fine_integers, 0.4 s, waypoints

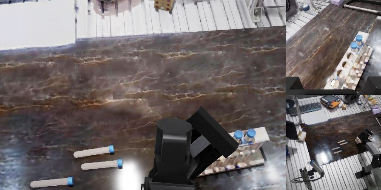R 400 -115 123, 62 -51 -60, -75 -63 -23, 42. Camera 149 6 805, 50 -5 -86, -9 -100 0
39966,-11536,12297,23412,-12601,13075,4223

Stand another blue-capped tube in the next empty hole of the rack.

41878,-5743,14668,25061,-16880,11026,4204
